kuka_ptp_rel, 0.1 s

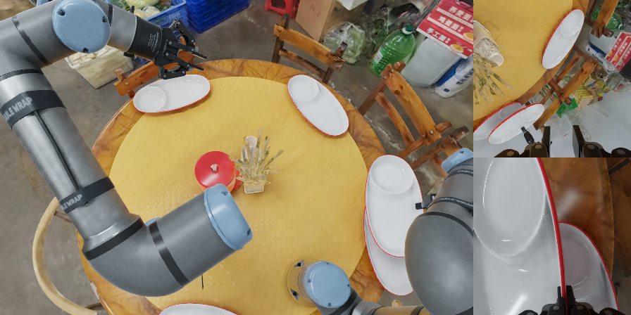R joints -128 -99 -107 -82 110 -46, 317 -547 150, -4 45 -89, 8 -89 -45, 5. L joints -43 -73 -82 -141 44 -12, 400 201 541, 32 -70 -63, 83 -12 54, 25. Camera -51 -5 1074, 39 10 -92, 24 -97 0

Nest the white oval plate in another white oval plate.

R: PTP_REL {A1 -1.64, A2 -0.88, A3 -0.36, A4 0.00, A5 -0.78, A6 -2.98}
R: GRIP(0.0)
L: GRIP(24.2)
